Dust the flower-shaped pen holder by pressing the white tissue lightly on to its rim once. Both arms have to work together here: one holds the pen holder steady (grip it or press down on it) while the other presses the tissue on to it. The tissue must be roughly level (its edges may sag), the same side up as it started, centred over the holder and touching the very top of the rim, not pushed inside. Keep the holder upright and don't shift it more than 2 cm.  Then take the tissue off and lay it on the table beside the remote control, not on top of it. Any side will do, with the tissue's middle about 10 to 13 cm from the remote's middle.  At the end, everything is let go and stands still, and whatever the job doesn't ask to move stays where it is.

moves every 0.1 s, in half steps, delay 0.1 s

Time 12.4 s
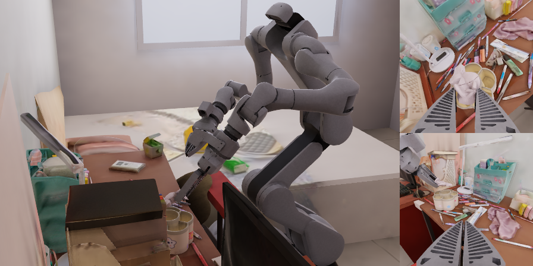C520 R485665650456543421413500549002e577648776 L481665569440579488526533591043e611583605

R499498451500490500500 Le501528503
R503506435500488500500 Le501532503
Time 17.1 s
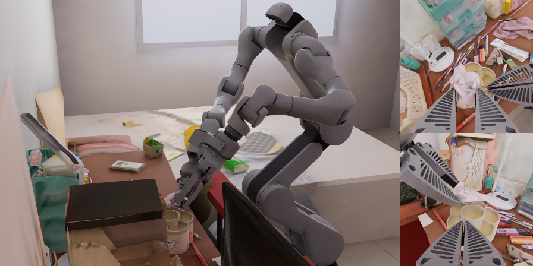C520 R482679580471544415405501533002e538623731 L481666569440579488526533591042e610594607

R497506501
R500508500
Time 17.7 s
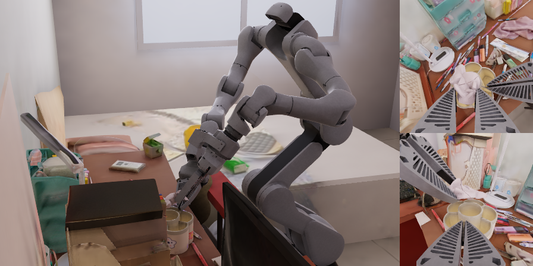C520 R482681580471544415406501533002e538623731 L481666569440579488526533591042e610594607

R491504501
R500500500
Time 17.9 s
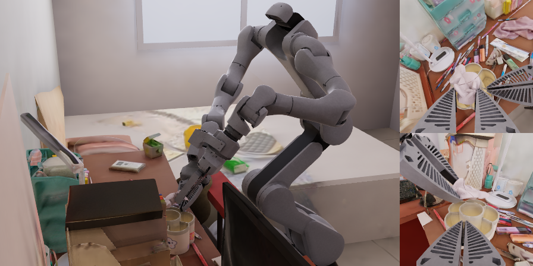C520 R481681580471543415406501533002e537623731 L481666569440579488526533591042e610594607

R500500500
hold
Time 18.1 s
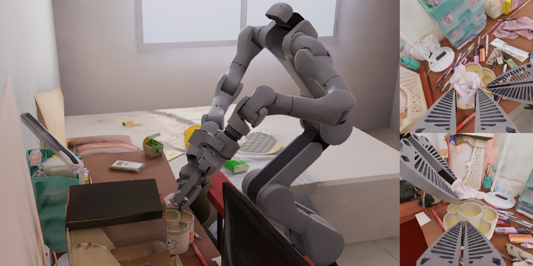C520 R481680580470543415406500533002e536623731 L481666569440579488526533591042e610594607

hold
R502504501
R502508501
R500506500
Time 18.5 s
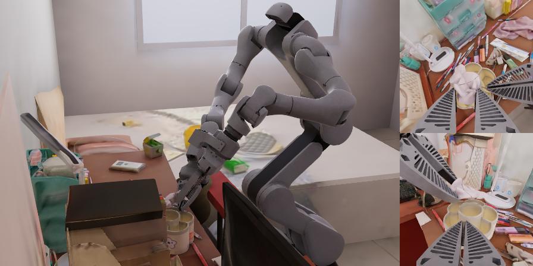C520 R481681580471543415406501533002e537622731 L481666569440579488526533591042e610594607

R502506501
R502504501
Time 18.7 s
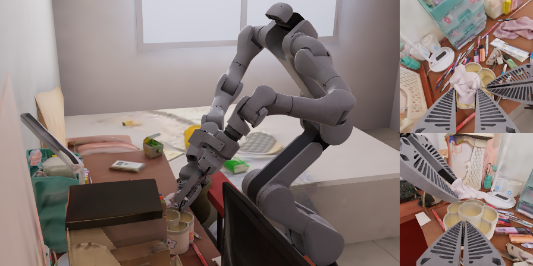C520 R481681580471543415406501533002e537622730 L481666569440579488526533591042e610594607

R501504503
R501504503
R502504501
R502504501
R502504501
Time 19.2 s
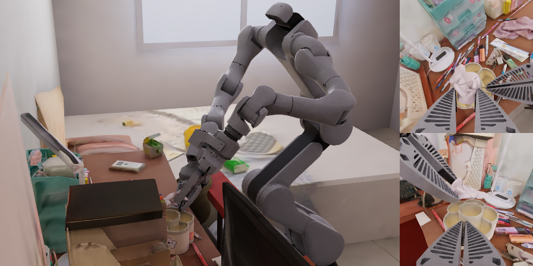C520 R481681580471543415406501533002e537622730 L481666569440579488526533591042e610594607

R501504503
R499504502
R499504502 L503504499
L504508500
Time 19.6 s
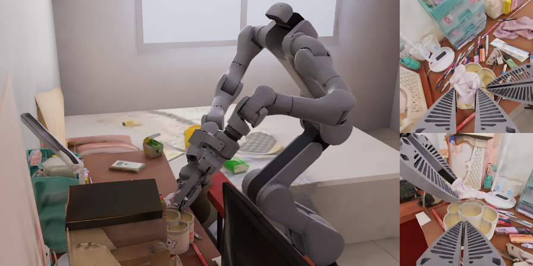C520 R481681580471543415406501533002e537622730 L481665569440579488526533591042e610594607

L506514500
L504514500498500499500
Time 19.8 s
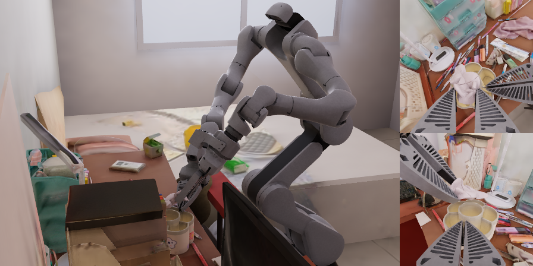C520 R481681580471543415406501533002e537622730 L481666569440579488525533591042e611594607

L504514500
L504514500
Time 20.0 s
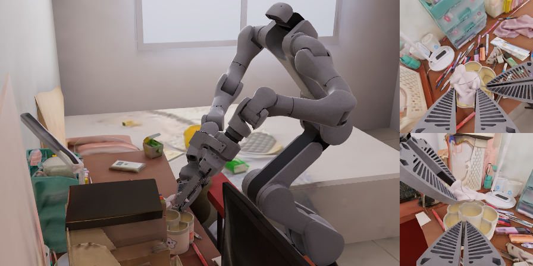C520 R481681580471543415406501533002e537622730 L482667568440579487525534591042e611595607

L503516499
L503516499
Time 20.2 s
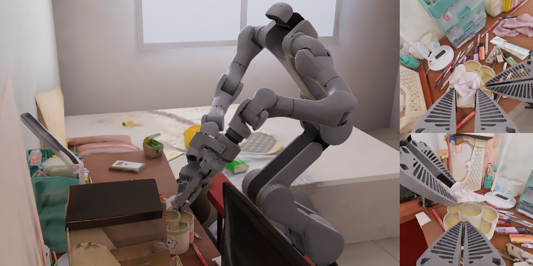C520 R481681580471543415406501533002e537622730 L482668568440579487525534591042e611595607

L503516499
L503518499
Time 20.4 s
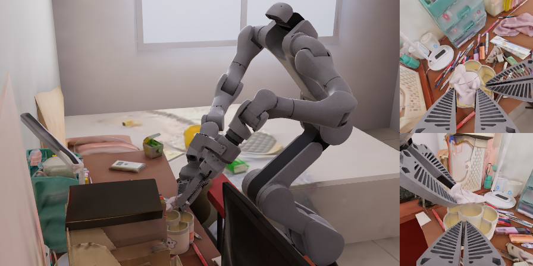C520 R481681580471543415406501533002e537622730 L482669568440579487525534591042e611596607

L502518501
L502518501
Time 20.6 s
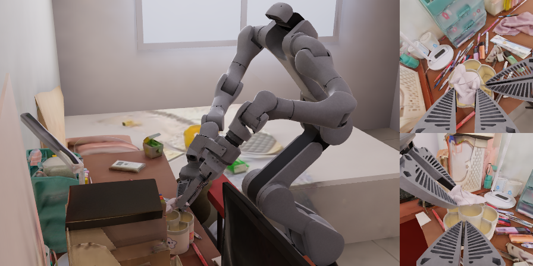C520 R481681580471543415406501533002e537622730 L482670568440579487525534591042e611596607

L502516501
L503516499
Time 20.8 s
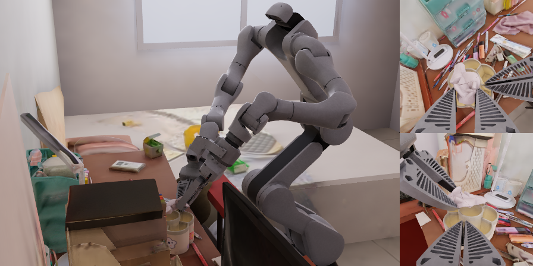C520 R481681580471543415406501533002e537622730 L482671568440579487525534591042e611596607

L503514499
L503514499
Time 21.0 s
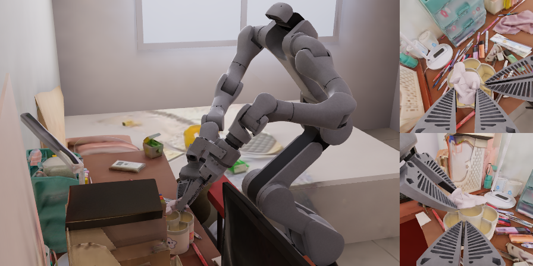C520 R481681580471543415406501533002e537622730 L482672568440579487525534591042e611597608

L502512501
L502512501
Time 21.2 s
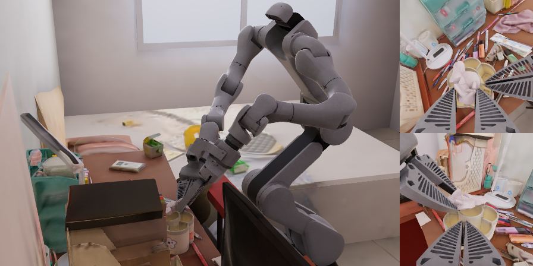C520 R481681580471543415406501533002e537622730 L482673568440579487525534591042e611597608

L502512501
L503512499
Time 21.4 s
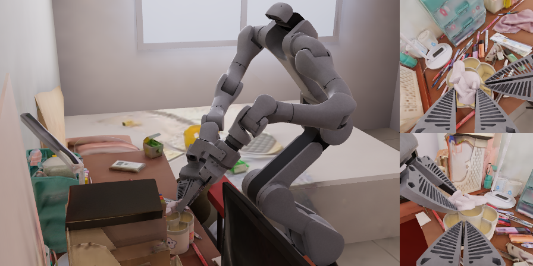C520 R481681580471543415406501533002e537622730 L482673568440579487525534591042e611597608

L503510499
L504512500
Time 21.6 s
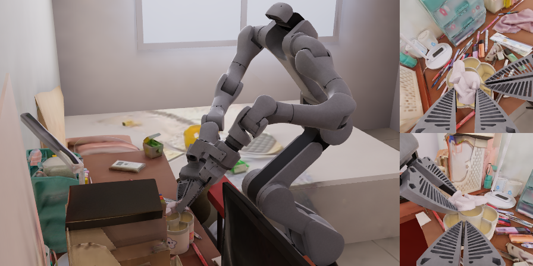C520 R481681580471543415406501533002e537622730 L482674568440579487525534591042e611598608

L504514501
L500500500
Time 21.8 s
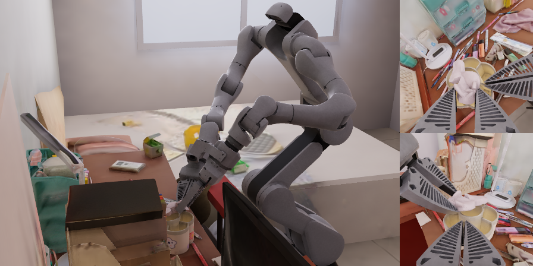C520 R481681580471543415406501533002e537622730 L481674568440579487525534590042e611598608

L500500500
hold
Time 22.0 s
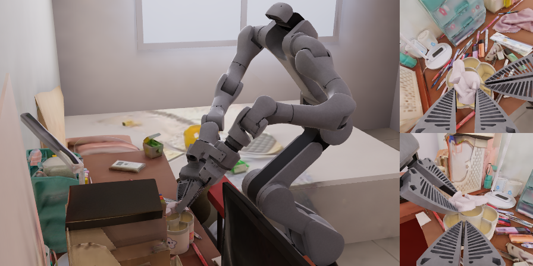C520 R481681580471543415406501533002e537622730 L481674568440579487526534590042e611598608

L503504499
L503504499
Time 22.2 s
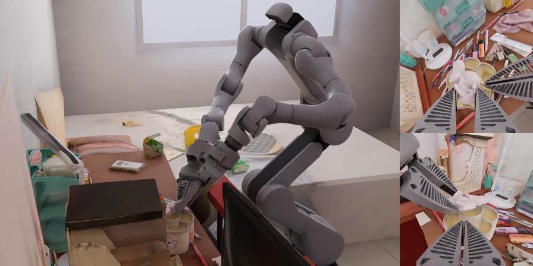C520 R481681580471543415406501533002e537622730 L481674568440579487526534590042e611598608

L503506499
L502504501
hold
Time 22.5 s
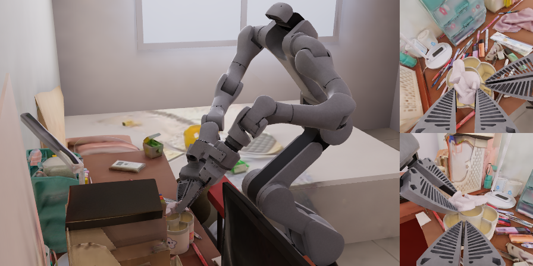C520 R481681580471543415406501533002e537622730 L482674568440579487525534591042e611597608

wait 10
L500490500
L500480500
R501496503 L499462497
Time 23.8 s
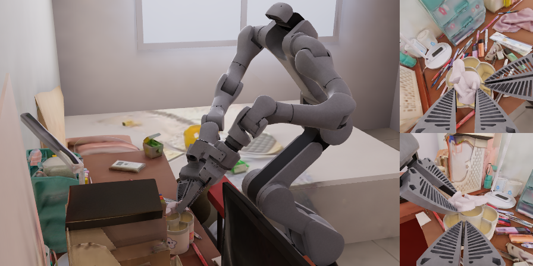C520 R481681580471543415406501533002e536622730 L482673569441579488526533591042e611597607

R501490503 L497448497
R500476500 L495454502499500504500
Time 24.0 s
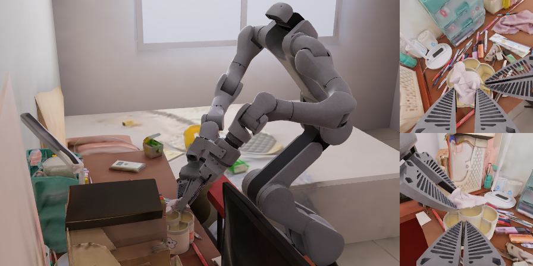C520 R481680580471544415405500532002e536623731 L482669569441580488526533591042e611595607

R501466498 L492466510500498506500
R504460525e466530547 L493478525502498505500
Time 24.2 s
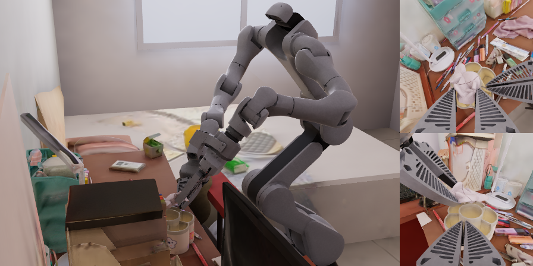C520 R482677580471544415405500532002e534624733 L481665569439578487525534591042e612595607

R509458550e460548575 L491478535504498506500
R503480544 L494484523
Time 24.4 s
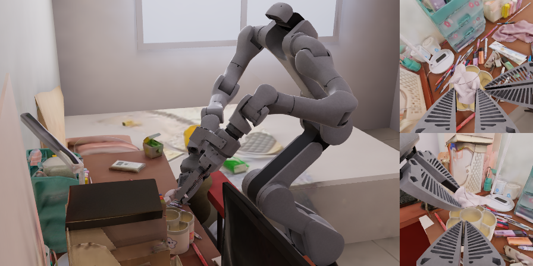C520 R483672584471543415405500533003e531627738 L480663573437577488524533591042e612596607

R505492549 L493492525503500503500
R510486561 L489488534504498506500
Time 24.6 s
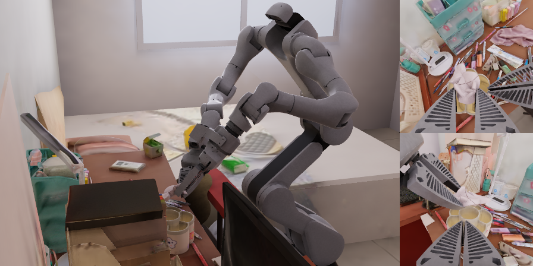C520 R483672587471544415405500532003e529630742 L480662575437577489524533591042e613597608

R507486573 L487486542504498508500
R504494548 L492494527
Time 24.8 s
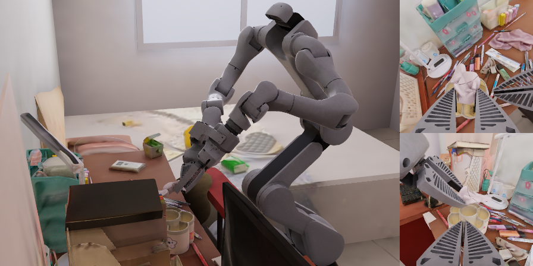C520 R485669595471543415405500532003e528634750 L478661580435575490522532592042e613599608

R503496550 L492498533504498506500
R505490562 L487496546505496508500
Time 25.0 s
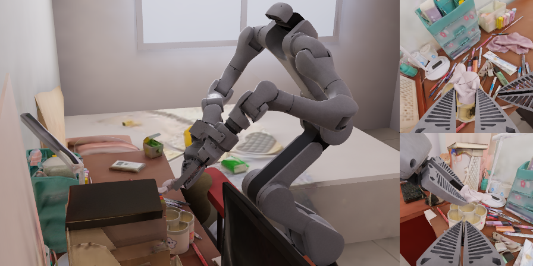C520 R485669599471544415405500532003e527636754 L478661582434574490522532592042e614600609

R505494574 L484500560505498508500
R501498549 L489498536504500506500
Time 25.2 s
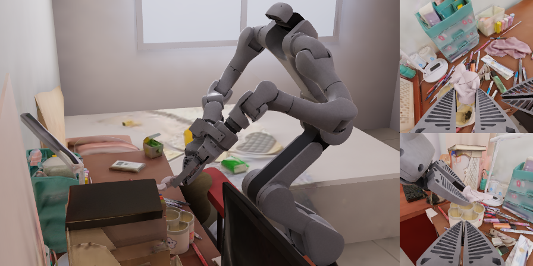C520 R486668607471543415405500532003e527638760 L476661589432572491520530593042e614604611

R499498549498500499517 L488500538504498506500
R500490564498500499517 L483502551506496507500
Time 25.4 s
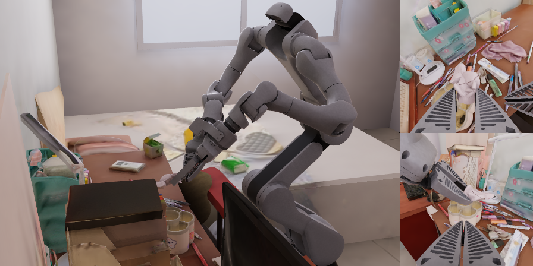C520 R486667611471543415405500532010e527640766 L475661592430571492519530594042e614607612

R500494577501502498509e513518564 L481506568508498507500
R499498549e513514539 L487498540504498506500
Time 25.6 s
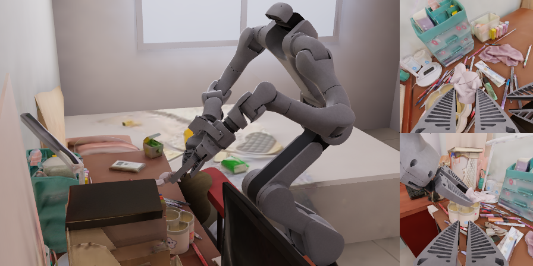C520 R486666618471543415405501533018e527641771 L473662599429570493517527595042e614611613

R502500548500502500518 L487500540503498503500
R494490562499504502518 L485506552506498502500
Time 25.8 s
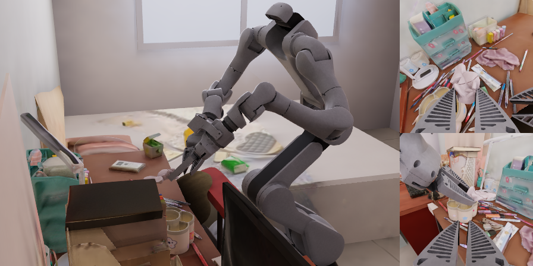C520 R486666622471543415405501533027e528642776 L472663603428570493517526595042e613614615

R491492576500504500510 L479502563507498505500
R497498548 L484498537e490510505
